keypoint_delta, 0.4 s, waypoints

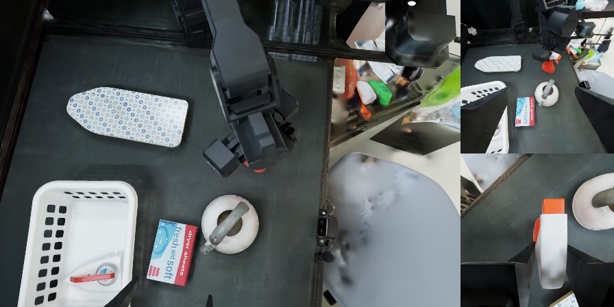R 41 623 163, 16 98 -15, -73 1 -69, 26. L -74 410 -75, 17 64 74, 97 0 -23, 86. Camera 745, -1 97 23, 100 1 0

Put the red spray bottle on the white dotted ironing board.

R474454510490501489511500509 L500500500500500500500500500
